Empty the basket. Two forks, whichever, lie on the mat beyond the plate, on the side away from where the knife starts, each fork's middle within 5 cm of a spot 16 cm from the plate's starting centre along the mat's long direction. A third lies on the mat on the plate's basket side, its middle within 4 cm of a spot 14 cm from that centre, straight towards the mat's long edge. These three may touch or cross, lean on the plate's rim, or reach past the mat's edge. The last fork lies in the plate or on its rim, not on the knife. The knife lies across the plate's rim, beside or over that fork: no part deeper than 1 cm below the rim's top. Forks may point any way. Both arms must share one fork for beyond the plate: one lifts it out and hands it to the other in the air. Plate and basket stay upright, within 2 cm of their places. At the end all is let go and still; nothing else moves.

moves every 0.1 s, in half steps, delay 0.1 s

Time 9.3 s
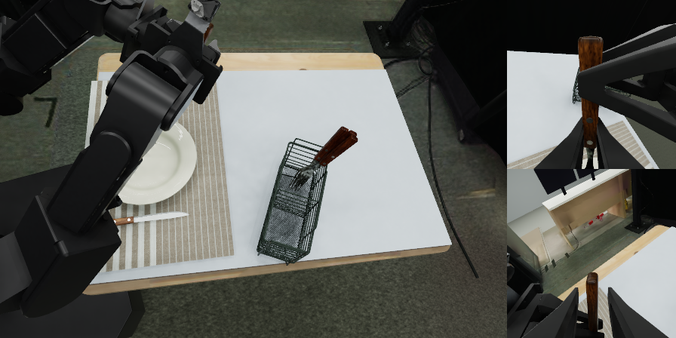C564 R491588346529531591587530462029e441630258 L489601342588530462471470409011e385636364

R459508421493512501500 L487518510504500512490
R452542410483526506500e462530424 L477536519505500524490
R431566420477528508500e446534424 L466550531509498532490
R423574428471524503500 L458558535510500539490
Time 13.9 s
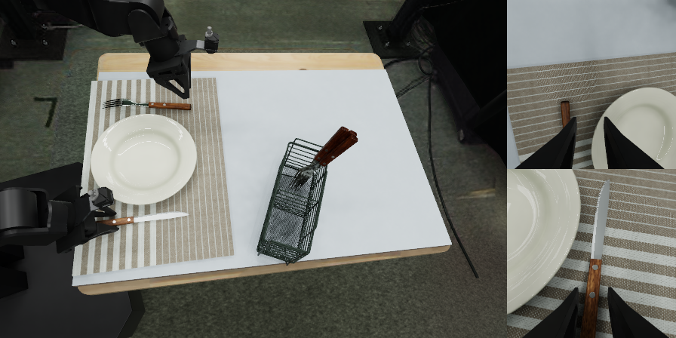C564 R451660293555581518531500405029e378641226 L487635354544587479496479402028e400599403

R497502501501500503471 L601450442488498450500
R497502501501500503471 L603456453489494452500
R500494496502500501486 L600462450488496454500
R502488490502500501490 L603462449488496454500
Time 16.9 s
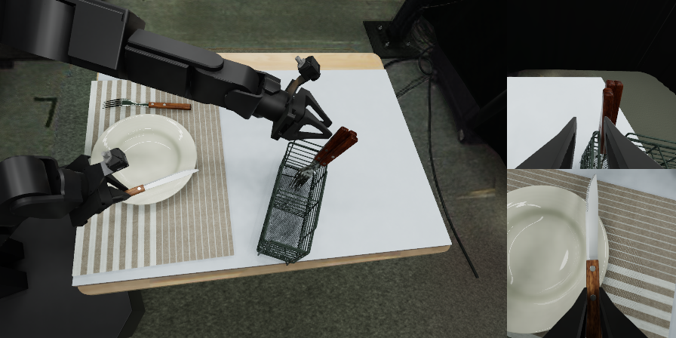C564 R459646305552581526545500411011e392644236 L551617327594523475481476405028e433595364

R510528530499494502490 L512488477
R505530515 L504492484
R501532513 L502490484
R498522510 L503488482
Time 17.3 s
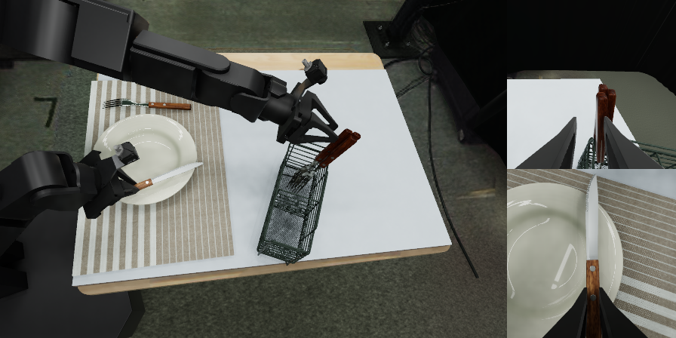C564 R461651308552581527547499412011e394644238 L552617326594524475481476405028e435593362

R497512507 L503488482e508486497
R495506507501496503520 L503488482e508486497
R497506507501496503520 L502492486505504498500
R499506504499498502516 L501498492
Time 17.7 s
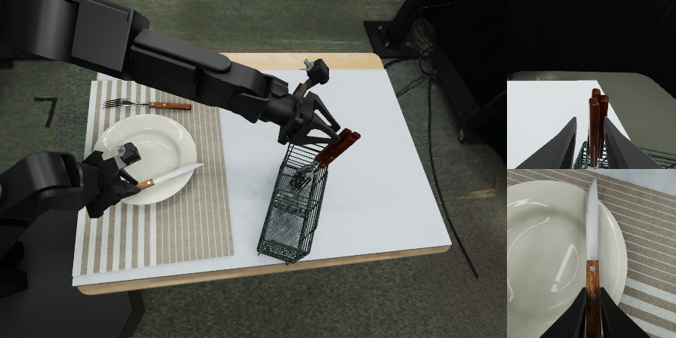C564 R461652309552581528547500412029e394644238 L552615324594523474479475405028e435592362

R499506504 L500502496
R499506504
hold
hold
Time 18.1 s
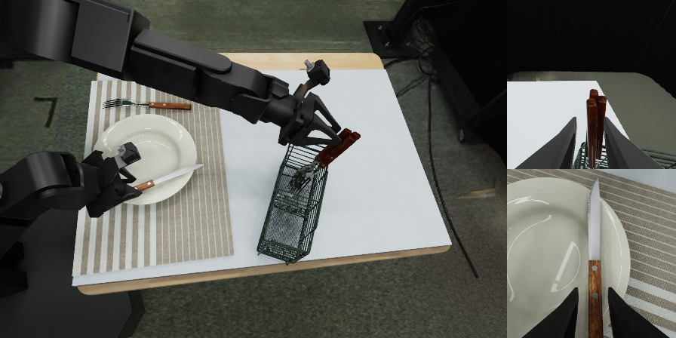C564 R460652309551582528548500412030e394644238 L552616323594523474479475405028e435592361

hold
hold
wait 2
L504502500501502507500
L510504497500504515500
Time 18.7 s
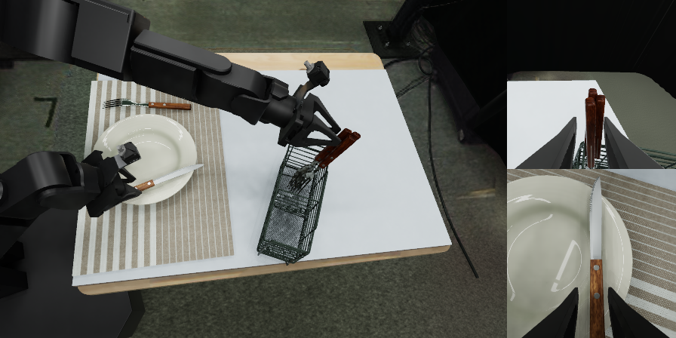C564 R460653309550582528548500412030e394644238 L552616323593524473479475405028e436591361

L511498500500500511500
L506496500
R496474499506494490500 L499506497499500502480
R493450495513488479500 L499508502499500502480
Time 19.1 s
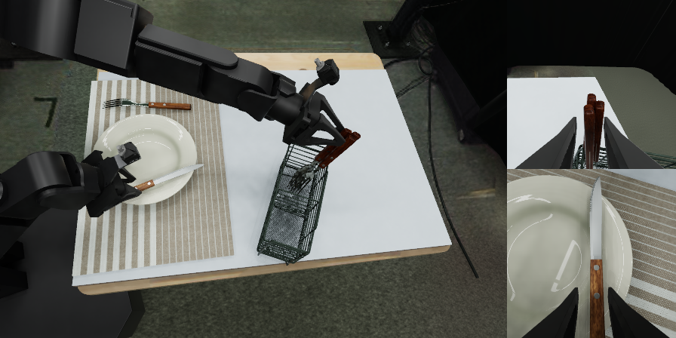C564 R460651310552580530549501413030e394644236 L554615323592528472479474406017e437588360

R512426486519482473500 L507488505499500502491
R532422480522480472500 L513468510
R583430477518486477500 L516446509
R622440480517490485500 L516434509
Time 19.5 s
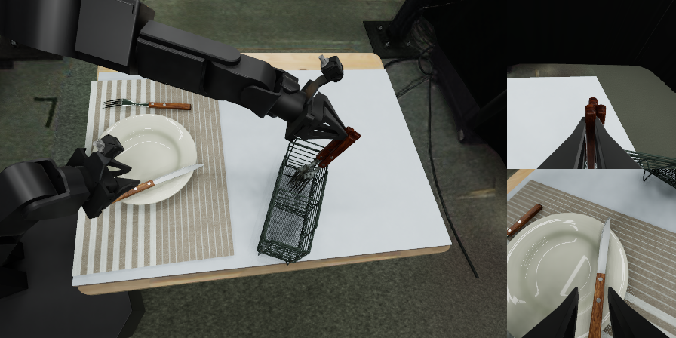C564 R463640311554567551563508423030e402642227 L555612324591530472480475405009e438586360

R649442478516494483500 L506418500
R642460475512494487500 L500406496
R635470475510494491500 L492372484497504492492
R639466476512492492500 L487354499499500493492
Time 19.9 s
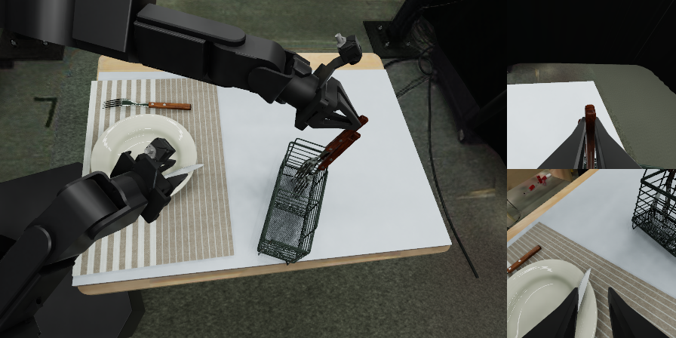C564 R489629310554554565571512431030e422636222 L555598321590533472481474405008e439581363

R642464475512494492500 L453398531494506509492e481482574
R645468472511496494500 L419456551490514526492e462504599
R639470476513494494500 L404506582497512533492
R642470475511494494500 L399536578492512540492
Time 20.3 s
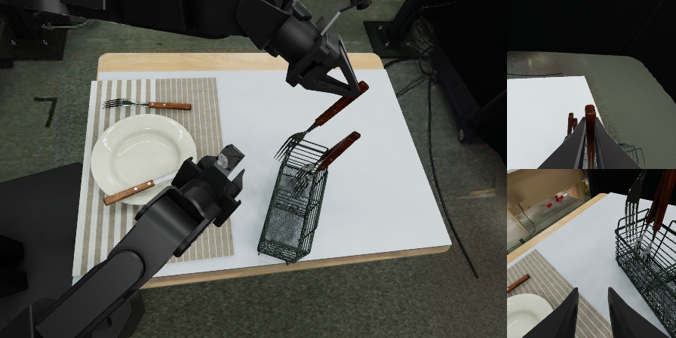C564 R513620310549542576579516441030e440627221 L543587329580549465481466408008e435579375

R642472473512494496500 L402542560489514537492
R642470473514494497500 L410530556492512531493
R637480480512496498500 L428520555492508525493
R633490491509496499500 L441518550494506521493
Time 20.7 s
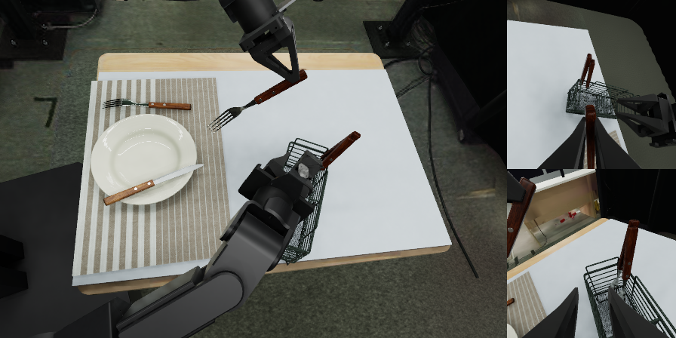C564 R539612309544529585585518450030e456615224 L525596338560566455483455412008e427583387

R596510517 L466512530496502511493
R563532541498504506500 L487502516e486516507
R518534542498500506500 L493498508
R497528529497498507500 L494498504
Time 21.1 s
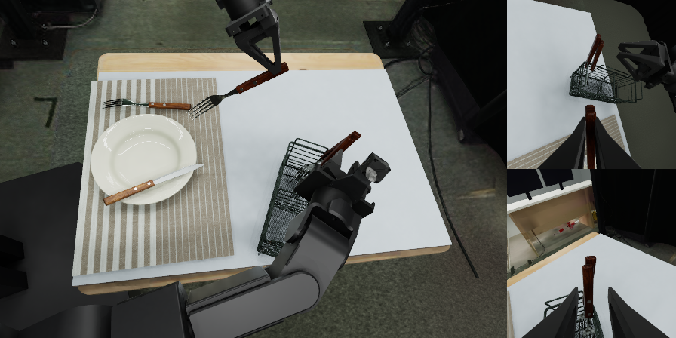C564 R553614314543528586585520451030e467605230 L522597342556568453485452413008e424584391

L494500504
R501498496 L494500504
R501496496 L497500503
R501496496 L498500506
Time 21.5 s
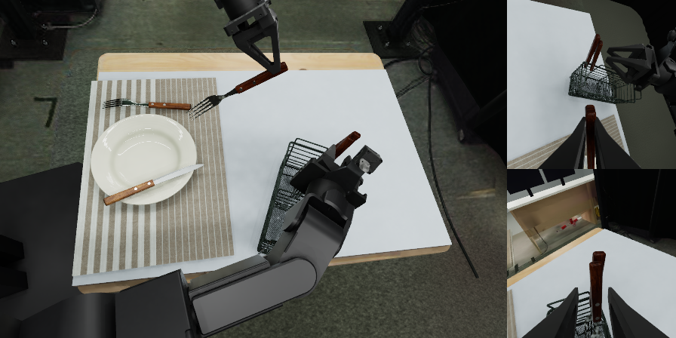C564 R552615315543528586585520451030e467605233 L521597341556567452485452414008e423585391

R501496496 L498500506
L500502506
L500502506
L500502506
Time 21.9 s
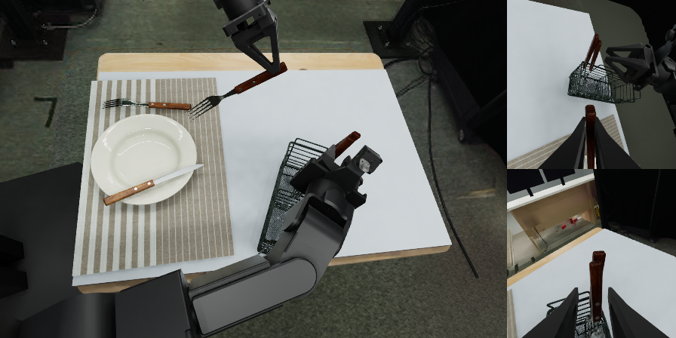C564 R552615315543528586585520451030e467605232 L521597341556567452484452414008e423585391

L500502504
hold
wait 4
R510506513496498500500
R519514523488496502500
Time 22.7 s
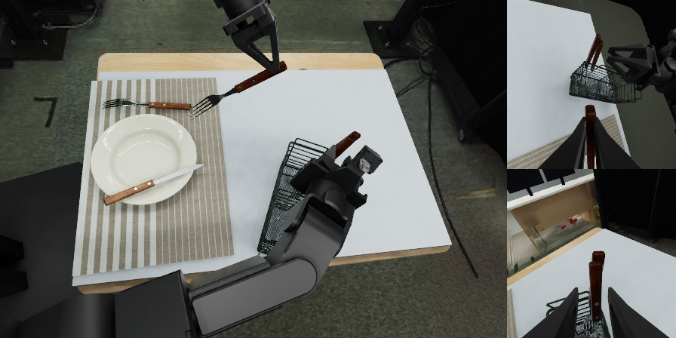C564 R553615315543529586585518451030e468603233 L521597342557567452485452414008e423585391

R522512531492498503500
R512512539
R497520535500496506500
R493516523500498506500
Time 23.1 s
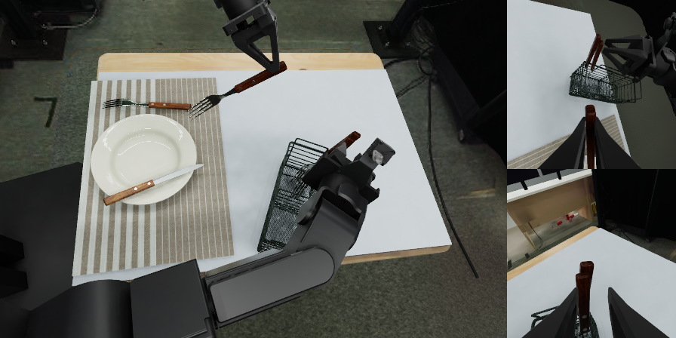C564 R557616318542533585585517451030e472599236 L521597342557567452485452414008e423585391

R497504514
R495500513
R494500515
R495500513
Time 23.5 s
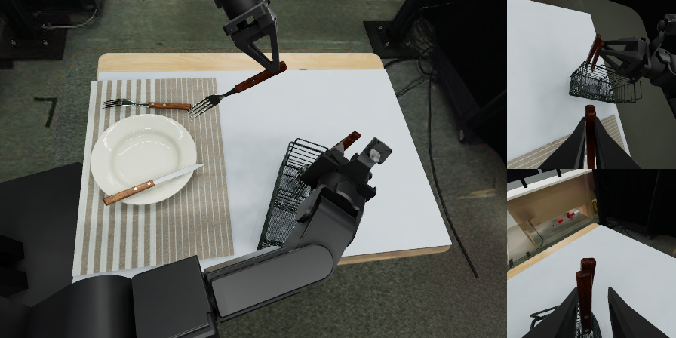C564 R557617318542533584585518450030e472599237 L521597342557567452485452414008e423585391

R495500513
R496502511
R498500506
hold
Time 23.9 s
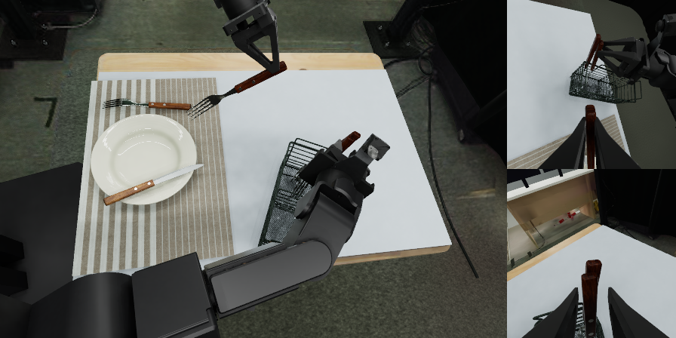C564 R556617319542533585585518451030e472599238 L521597342557567452485452414008e423585392

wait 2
R499500504 L480516511500502504493
R494500509 L462534524498504510493
R495498507 L439556540497506518493
R493500506 L426564544495508522493
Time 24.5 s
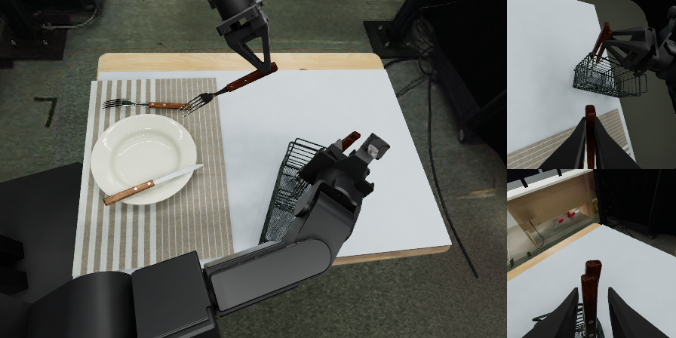C564 R556617320542533585585518451030e472599238 L514605347550572451488450414008e418588395

R497502501500498500481 L420566543494508519493
R497504501500498500481 L417566544494508521493
R505482504500500500491 L415570545495508524493
R512460507 L417568546495508522493
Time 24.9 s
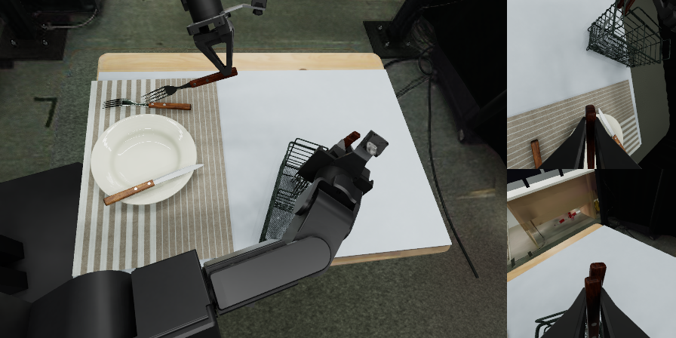C564 R556617320541534584585518451013e472598239 L498620357534577446492445417008e406593403

R514436512 L417568546494510521493e440500541
R514426512 L416570548495508524493e445492540
R502410505 L418584553502508527493
R496394499 L423592540496508526493
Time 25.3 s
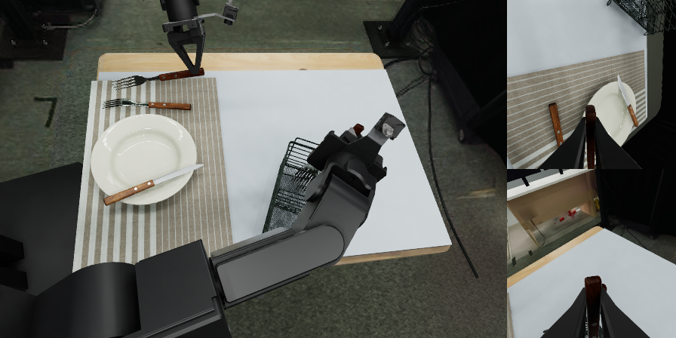C564 R557607322540537584585519451013e474596240 L481632367519579442495441419008e396594409

R486368498503498493487 L450598523496506526493
R481354494499498493487 L474596517497502524493e517496494
R459402510481492488488 L493572506498500516493e529488492
R441462524465486486490 L501558507504502512493
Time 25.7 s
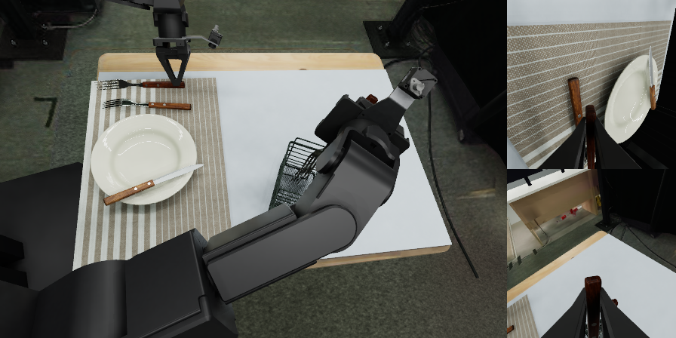C564 R552586323538542582586515452013e475594241 L472651370504579438502438421008e393596410

R431522532455484488490 L513536499
R430542541453484489490 L516534487
R429544542455484493490 L510522485
R430542541457484494490 L505512487e520482499
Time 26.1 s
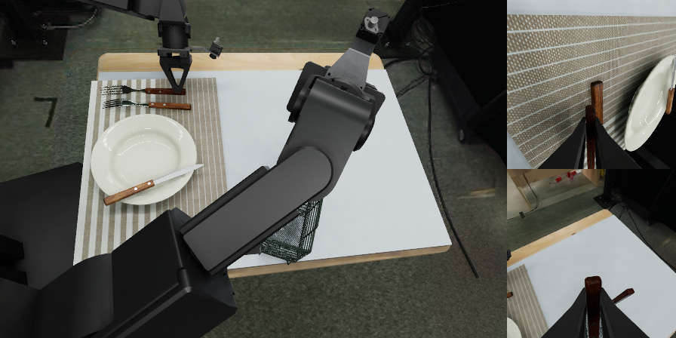C564 R539592330533566568591496460013e476592243 L473656372504579439503438421008e396596408

R445534530464488494490 L505504487500502500521e518476503
R457526526472490495490 L503500497504504500521
R478514513486494497490e506488502 L509490504503500499517
R494500504e505488493 L507492505
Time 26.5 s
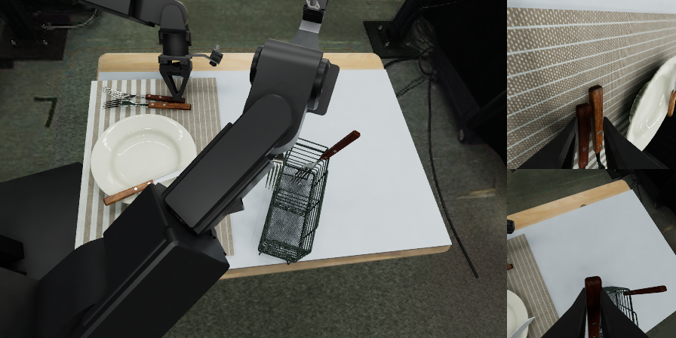C564 R529599335530578555594487468013e476592248 L473658369504578438502438422028e398595408

R504492495 L506494502
R512492487 L504498501
R510494487
R510496487
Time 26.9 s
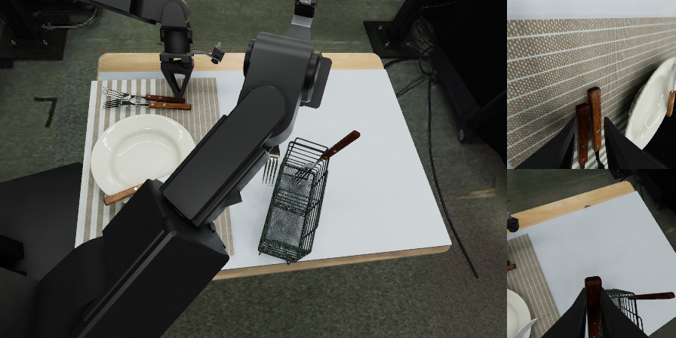C564 R529598336529578555594487469013e476591248 L474657370504579439501439421028e398594408

R506496490
R504496495
R501496498
hold
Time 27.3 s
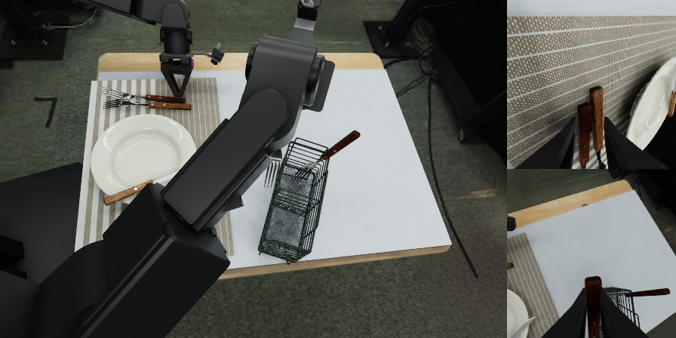C564 R530598335530578555594486469013e476591247 L474658370504579439502439421028e398594408

hold
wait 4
R483522510492498499490 L500468506499502497500
R464544520484496498490 L500436515
R438574535475490498490 L508414527505500476500
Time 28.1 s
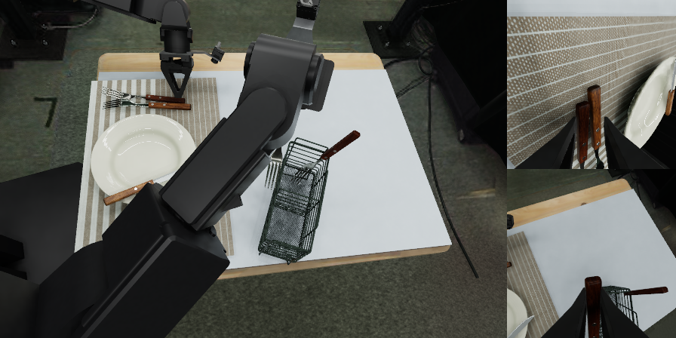C564 R529599334533580551593482469013e476591248 L473654372502579438503438421028e396592410

R415598550471486501490e488522530 L517408528507502455500
R402614560469486502490e487522538 L509426521509506450500
R402610555466484499490 L511444515510504448500e448486528
R405606554467486497490 L507452509508506449500
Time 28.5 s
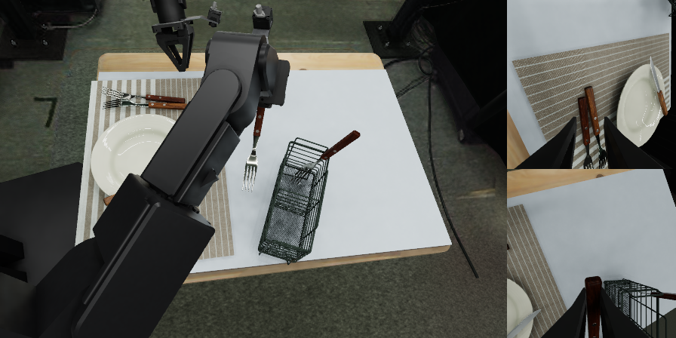C564 R515617342531589534594474479013e475594254 L479639379530577444484447417028e388587416

R401608557468486500490 L500464511508506454500
R408614551467486502490e480514565 L501468513506502453500
R421620541465488501490e481506568 L503466514506504453500
R454616518466490499490 L502462512508504454500
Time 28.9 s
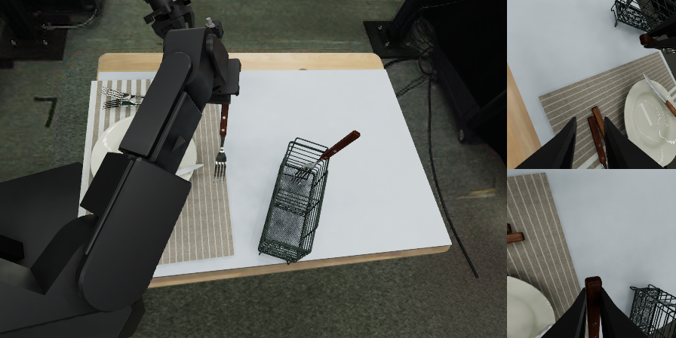C564 R499637351531594516595469494013e471597264 L482632382555565448465462415028e380586420

R477602510472492500490 L504462517509502452500
R487588499480498503490 L501462513507504451500
R489576496486500503490 L502466516508502454500
R488566497492500503490e492500520 L502468516506500457500e471524497
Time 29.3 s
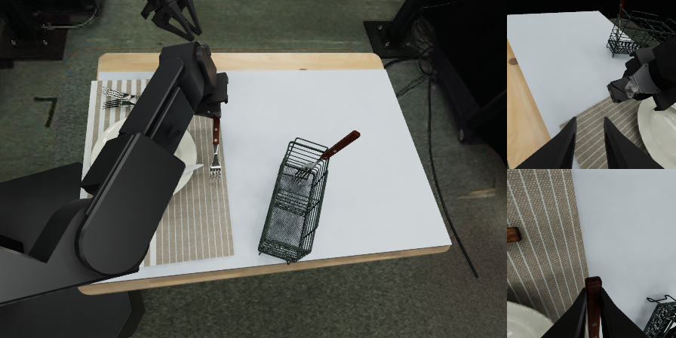C564 R499650352533594505595467501013e469597271 L485623387575544452454484413028e375587421

R485562500494500504490e493500519 L502470516505500461500e474526494
R486540498493498501490 L502478512502500468500
R490516504 L502484505503502477500
R486510507499498502516 L501496507503500488500
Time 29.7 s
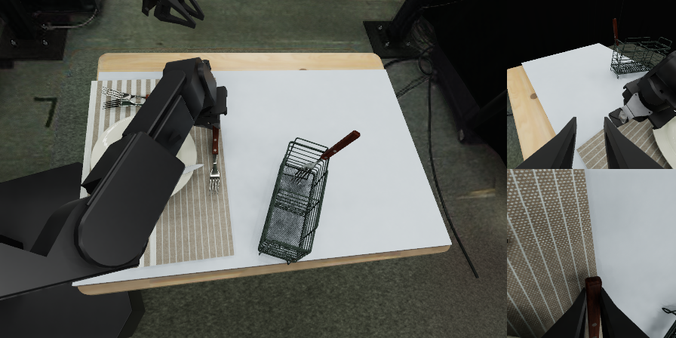C564 R498657351531595503595469501013e469597273 L486617389584526452450500413028e371590420

R486508507499498502516 L499506504
R486508507499498502514 L497508501
R488510508 L496508499
R491506507 L496506499
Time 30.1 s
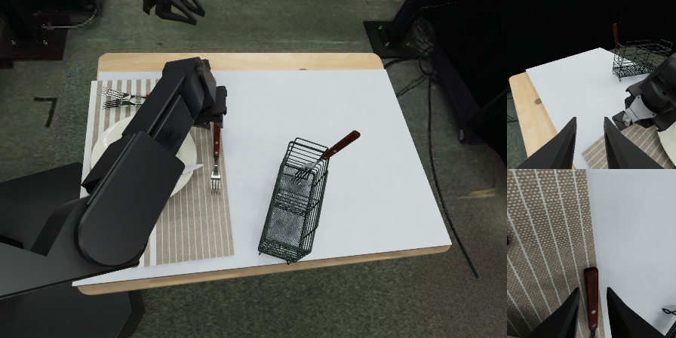C564 R497657352531595504595469501028e469597273 L486616390584525452450501413028e371590420

R493506501 L496506499
R496506499 L498504499
R497506497
R497506497
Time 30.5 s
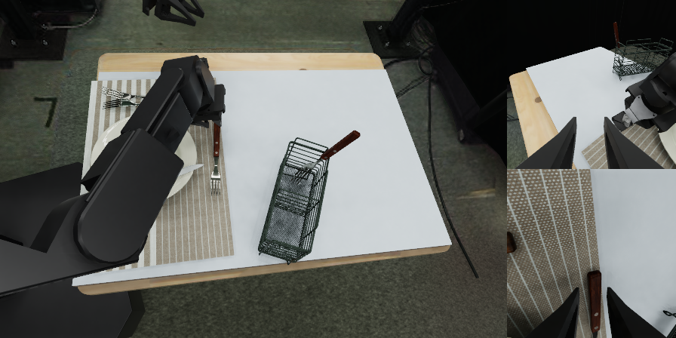C564 R497657352531595504595469502028e468597274 L486617390584525453451501413028e371590420

R498504499
hold
L500502496
hold
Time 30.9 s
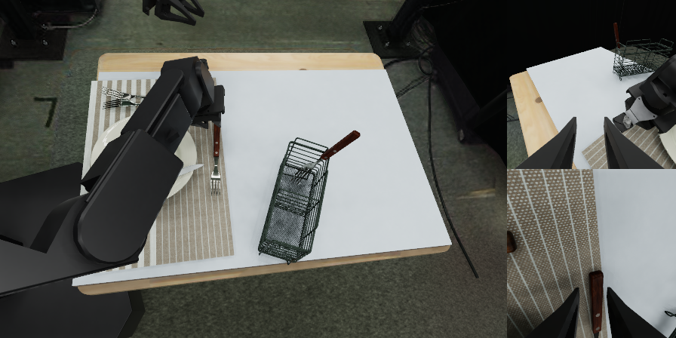C564 R497658352531595504595469502028e468597274 L486617390584525453451501413028e371590420

hold
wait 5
R496468499
R492436499
R513404494522504500513
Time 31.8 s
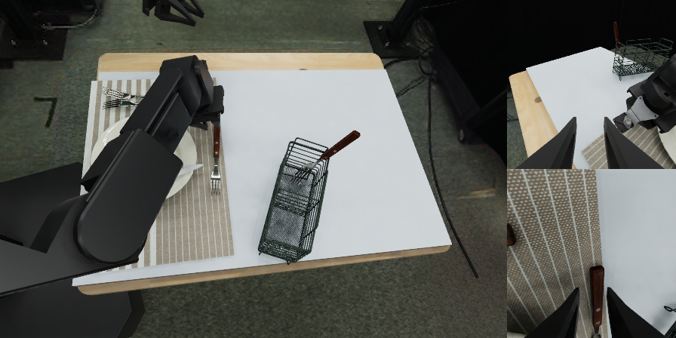C564 R494655352530595500595470504028e469597271 L486618390584525453451501413028e371591420

R545388479539510501513
R578394452548516500507e541474387
R581404449552518499500e532476388
R577410449548516498500
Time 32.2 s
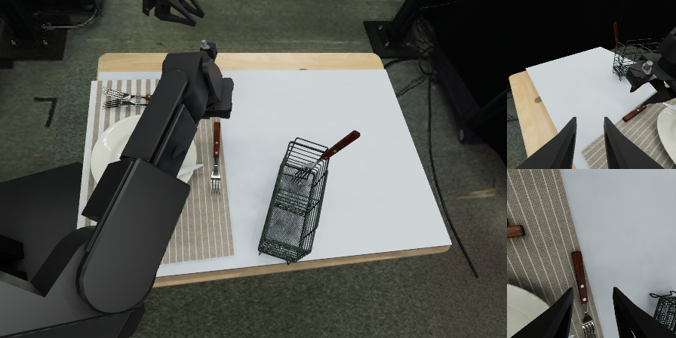C564 R503639346530592526595473486040e473596257 L486618390584525453451501413028e371591420

R567414456551516501500
R567430452551516501500
R570450440548516504500
R578466430547518506500
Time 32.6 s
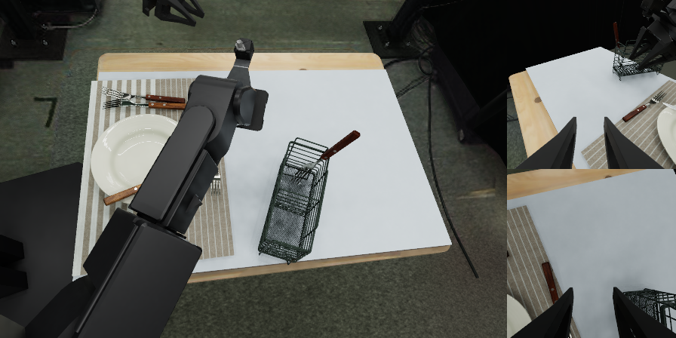C564 R517625339533577554593483468040e474596240 L486618390584525452451501413028e371591420

R584468430548518504500
R588476426545520505500
R592480421545522507500
R593480419545522507500
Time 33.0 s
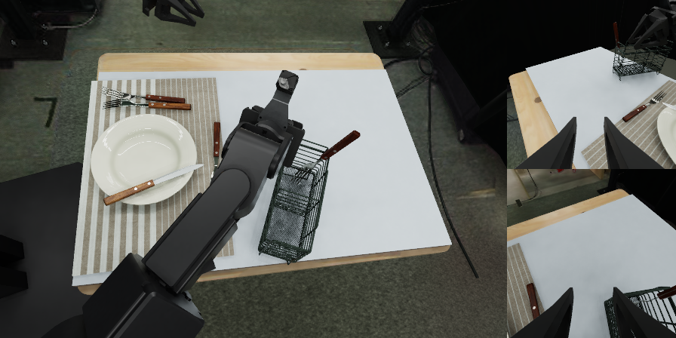C564 R531618329537554575590499456040e471599229 L486618390584525452451501413028e371591420

R595480420545522505500
R590484426543520506500
R586490431538518507500
R577498469526516506500
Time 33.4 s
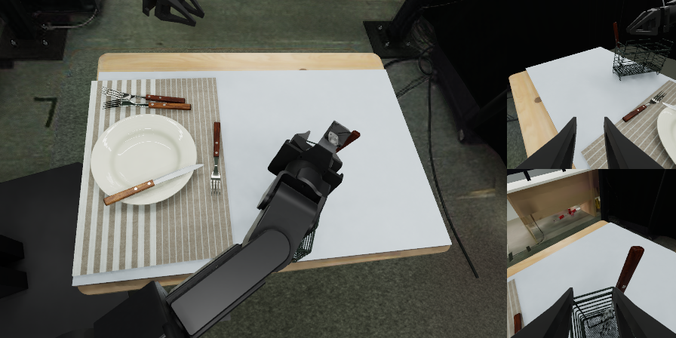C564 R546615318544529585585516451040e470599227 L486618390584525452451501413028e371591420

R572504503516512504500
R555490546511504500500
R545490559
R528492531
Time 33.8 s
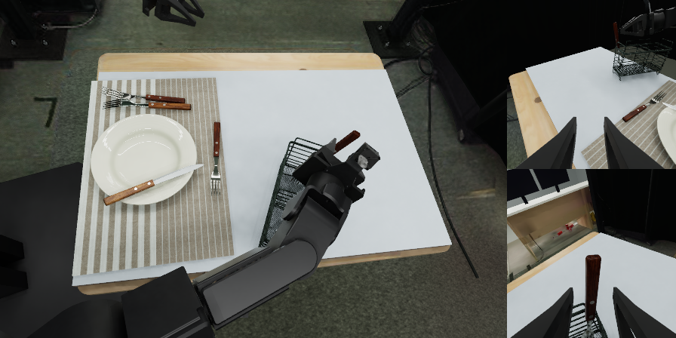C564 R556617323547523585583522449040e473596234 L486618390584525452451501413028e371591420

R519498501
R513492488
R511488489
R510484491
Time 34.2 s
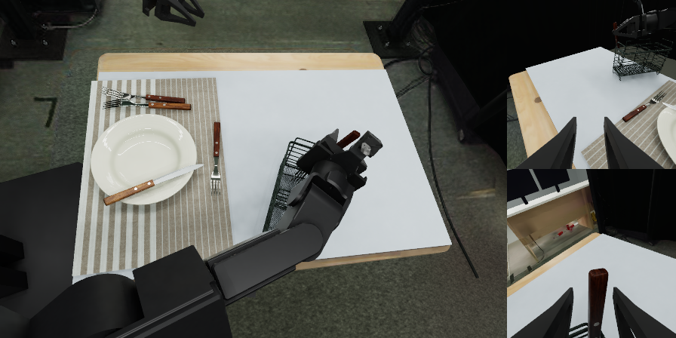C564 R557619325547525585582523448040e475594239 L486618390584525452451501413028e371591420

R509484493
R509484493
R507486492
R505492493
R503496497
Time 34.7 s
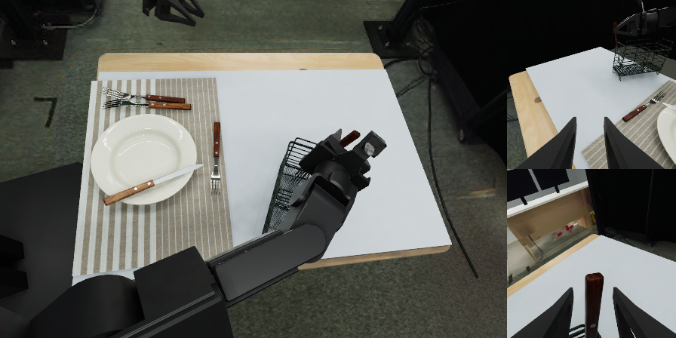C564 R559617324548524584582522447040e475594238 L486618390584525452451501413028e371591420

R499496502
R499496504
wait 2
R497498503502502505500
R496498505506504511500
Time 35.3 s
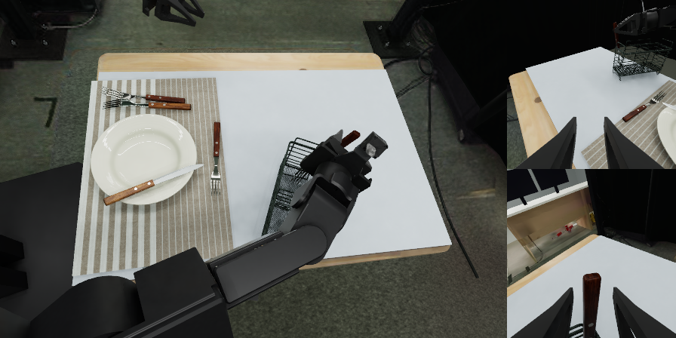C564 R559617324548526584582522447040e475593238 L486618390584525452451501413028e371591420

R493498506508502507500
R495506502
R494514500501500503471
R496514500501500503471
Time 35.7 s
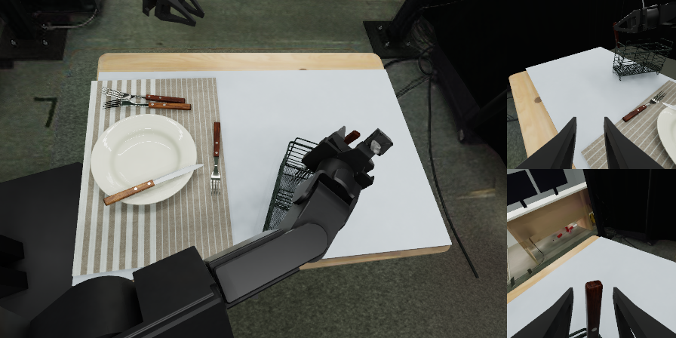C564 R559615324548524584581525447027e475594238 L486618390584525452451501413028e371591420

R496514500501500503484
R496514499
R496512499
R496512500
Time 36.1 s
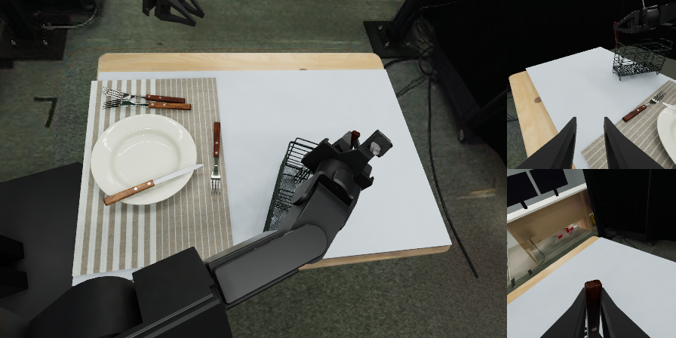C564 R559615324548524584581525447014e475594238 L486618390584525452451501413028e371591420

R504490501
R512466503
R516440504
R517418505
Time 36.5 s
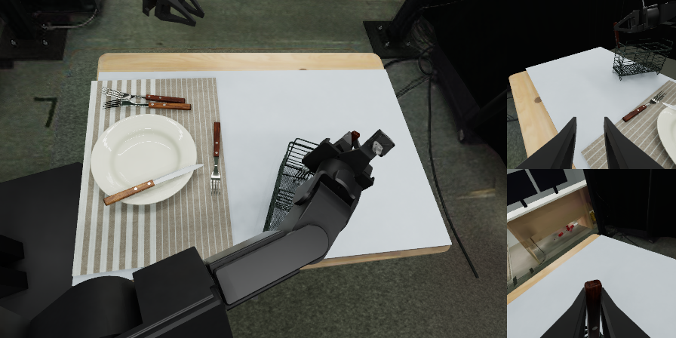C564 R559615323547528584580527446014e475593237 L486618390584525452451501413028e371591420

R510378502505500493500
R501344503507498492500
R482330501503498493487
R468336500496502499487
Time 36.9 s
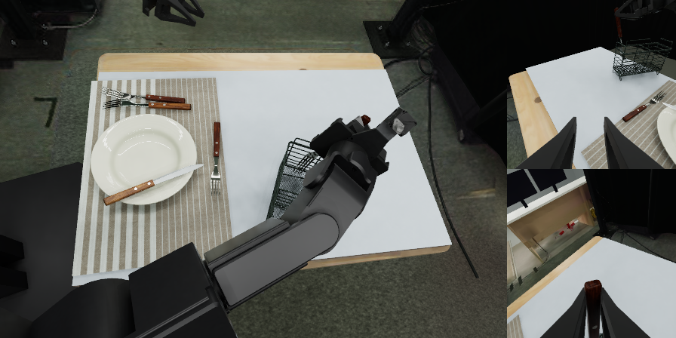C564 R558599323547532582577530444013e475592236 L486618390584525452451501413028e371591420

R426402522485502509488
R397464540475502520490e490524515
R382506552471498525490e490530530
R382526558474498526490
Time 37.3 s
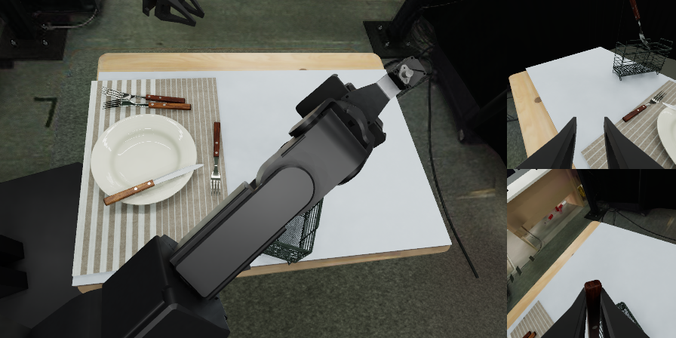C564 R542594326542556571567534434013e475593236 L486618390584525452451501413028e371591420

R407512549477498519490
R425502541484496513490
R462494525491498505490
R487484516
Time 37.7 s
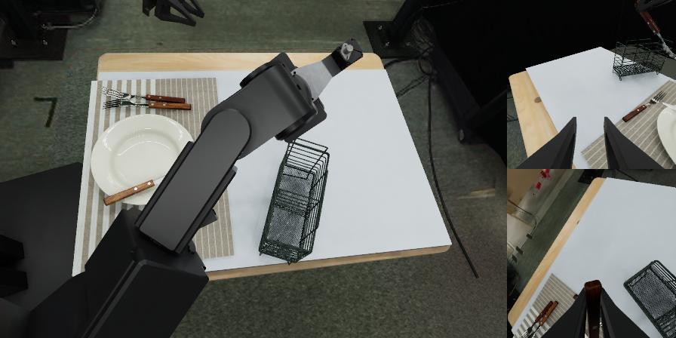C564 R527599332533571563562534429013e474596241 L486618390584525452451501413028e371591420

R500484506500500494490
R502484505500498494490
R500484506
R501488503
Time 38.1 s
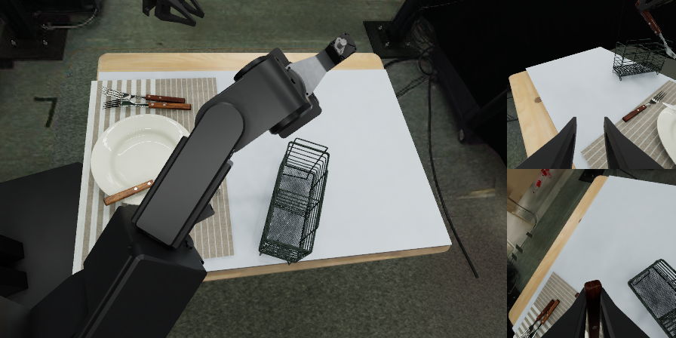C564 R527599332533571563563533430013e474596241 L486618390584525452451501413028e371591420

R501488503
R501488503
R504490501
R502494501
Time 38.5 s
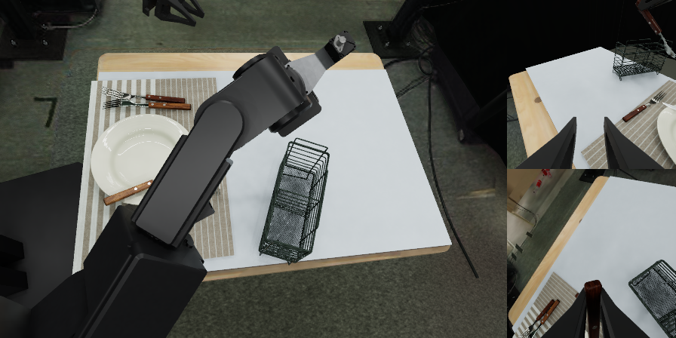C564 R527598333534570563563533430013e474596242 L486618390584525452451501413028e371591420

hold
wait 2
R478516506494502504490
R455534514489504511490
R423556531488500514490
